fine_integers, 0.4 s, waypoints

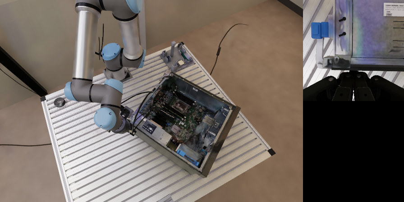R 456 -109 125, -12 24 -96, 90 45 0, 0. Camera 769 -145 997, -41 22 -89, 48 88 0
45608,-10867,12531,-15273,-24675,-2154,0

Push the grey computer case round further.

42877,-8071,12433,-15972,-24180,-2290,0
